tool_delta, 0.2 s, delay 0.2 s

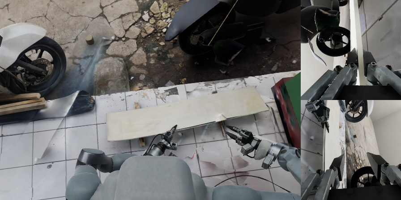R 380 1200 246, -76 37 54, -7 -87 48, 45. L 144 1421 312, 58 25 78, 5 94 -33, 9. Camera 1502, -1 95 32, 100 1 0

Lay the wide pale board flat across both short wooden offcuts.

R500500500 L501524501494508511514
